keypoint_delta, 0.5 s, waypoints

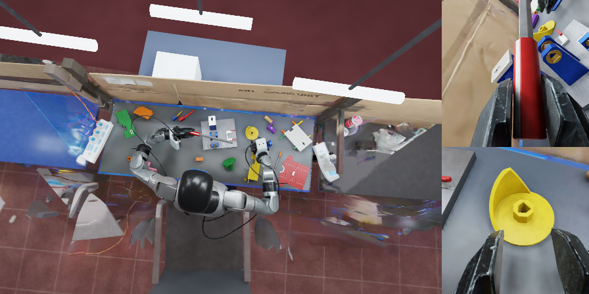R 180 1225 226, -23 54 81, 96 0 27, 35. L -133 1142 247, 98 14 12, -3 79 -61, 19. Camera 1270, 0 99 15, 100 0 0

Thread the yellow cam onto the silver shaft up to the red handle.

R493518525494501497502501500 L500500500500485511499515488
